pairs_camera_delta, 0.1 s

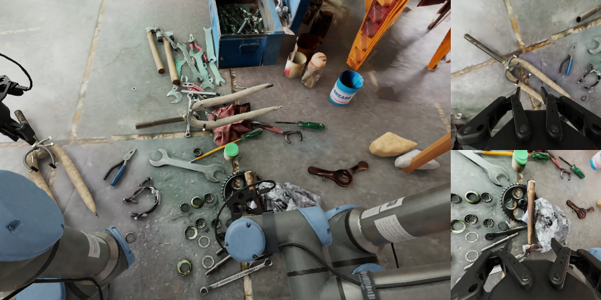R 96 215 776, 20 15 97, 93 -33 -14, 87. L -612 -32 786, -3 48 88, 97 22 -8, 48. Camera 880, 4 -47 -88

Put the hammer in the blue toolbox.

R: position x=+13 y=+31 z=+3 rotation rx=+2.7 ry=+1.2 rz=-1.6 | L: position x=+0 y=+0 z=+0 grip=-1
